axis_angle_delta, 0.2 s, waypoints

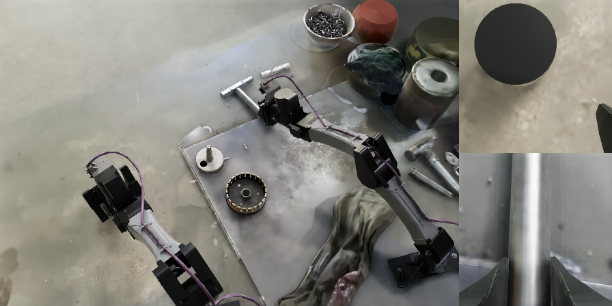R 635 -18 31, 83 32 -46, 37 -93 2, 25. L 375 511 134, 71 35 -61, 44 -90 -1, 86. Camera -193 311 1219, 50 -13 -86, -24 -97 0

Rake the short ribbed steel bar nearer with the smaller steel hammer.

right position: 3.4 1.2 2.0; rotation: 0.50 -0.75 0.44 6.9; gripper: 0.0
left position: 0.0 0.0 0.0; rotation: 0.49 0.38 -0.79 0.5; gripper: 8.7
